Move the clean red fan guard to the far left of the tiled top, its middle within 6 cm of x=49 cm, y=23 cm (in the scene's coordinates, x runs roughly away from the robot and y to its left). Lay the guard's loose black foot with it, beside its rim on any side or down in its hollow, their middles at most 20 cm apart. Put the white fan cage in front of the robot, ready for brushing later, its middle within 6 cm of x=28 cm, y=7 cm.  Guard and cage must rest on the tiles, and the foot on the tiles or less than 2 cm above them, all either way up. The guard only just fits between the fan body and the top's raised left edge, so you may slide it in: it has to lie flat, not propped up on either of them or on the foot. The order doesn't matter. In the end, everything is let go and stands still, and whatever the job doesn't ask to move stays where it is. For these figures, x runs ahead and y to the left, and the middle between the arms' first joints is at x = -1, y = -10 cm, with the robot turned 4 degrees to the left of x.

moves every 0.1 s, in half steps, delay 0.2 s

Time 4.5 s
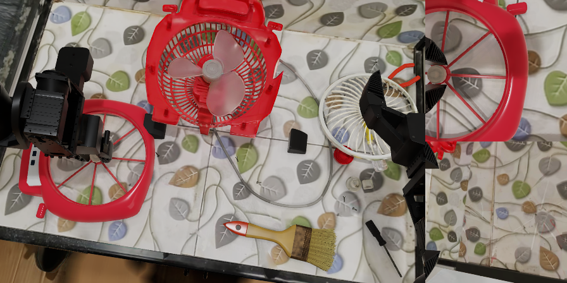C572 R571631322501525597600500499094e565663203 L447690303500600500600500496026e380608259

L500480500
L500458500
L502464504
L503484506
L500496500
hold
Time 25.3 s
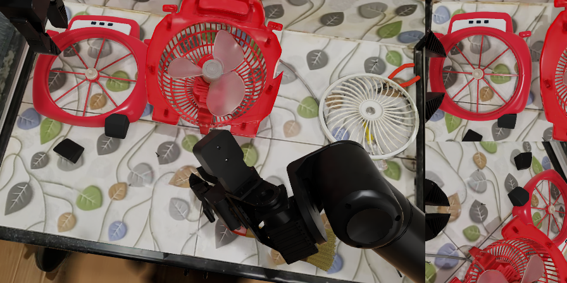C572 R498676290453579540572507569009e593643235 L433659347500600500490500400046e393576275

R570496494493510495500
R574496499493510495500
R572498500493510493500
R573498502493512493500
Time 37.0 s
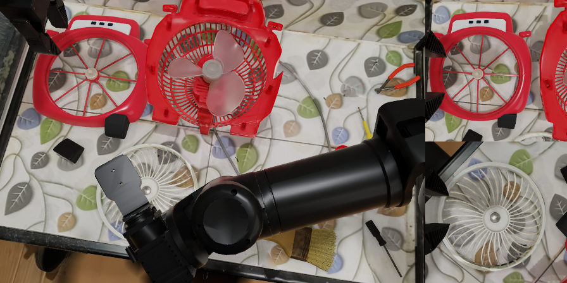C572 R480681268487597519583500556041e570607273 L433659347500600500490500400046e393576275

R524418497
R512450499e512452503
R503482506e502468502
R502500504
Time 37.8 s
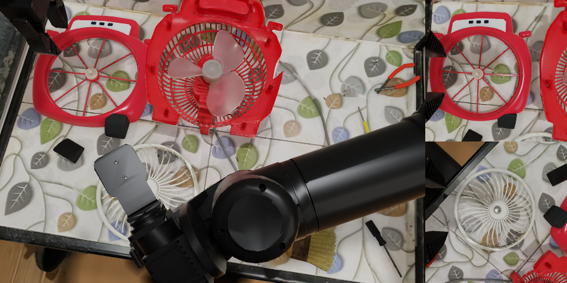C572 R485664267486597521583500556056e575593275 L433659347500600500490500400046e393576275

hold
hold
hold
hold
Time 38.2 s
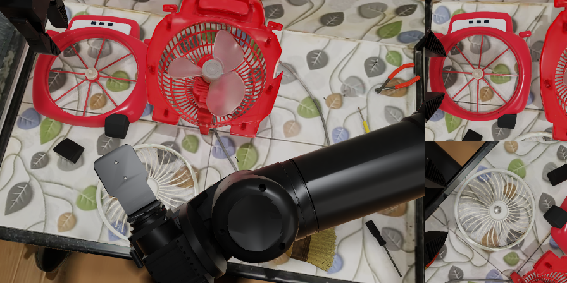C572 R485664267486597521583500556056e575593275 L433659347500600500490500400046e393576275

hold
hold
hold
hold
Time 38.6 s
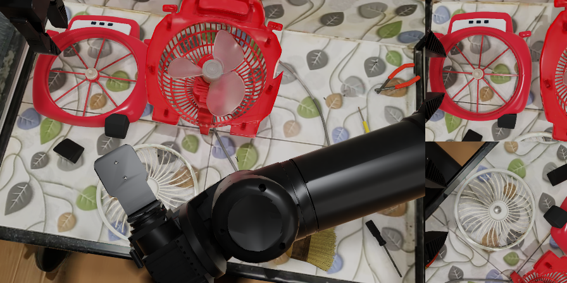C572 R485664267486597521583500556056e575593275 L433659347500600500490500400046e393576275

hold
hold
hold
hold
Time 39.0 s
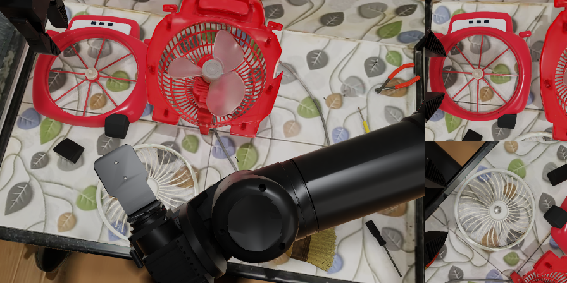C572 R485664267486597521583500556056e575593275 L433659347500600500490500400046e393576275

done
